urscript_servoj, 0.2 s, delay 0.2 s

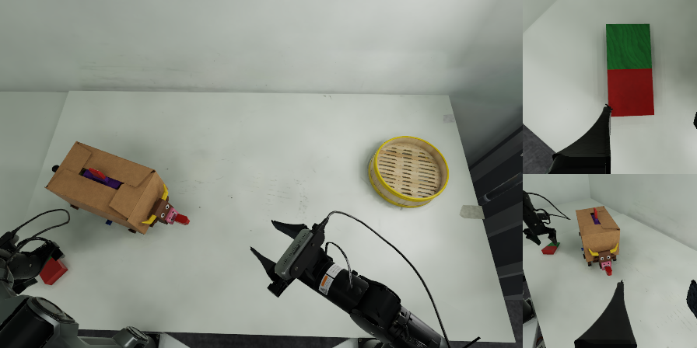R joints 52 60 -55 5 21 -5, 210 -21 334, 56 75 -36, 80 -60 0, 60. L joints 58 94 -59 -7 49 13, 190 565 71, 14 11 -98, 76 -65 4, 81. Camera 62 -21 943, 42 2 -91, 2 -100 -2
servoj([0.9061, 1.0531, -0.9678, 0.0893, 0.3718, -0.0891]) # right
rq_move(102) # right
servoj([1.0148, 1.6477, -1.0275, -0.1224, 0.8557, 0.2185]) # left
rq_move(46) # left

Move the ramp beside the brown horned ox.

servoj([1.0181, 1.6810, -1.0258, -0.0666, 0.8204, 0.1655]) # left
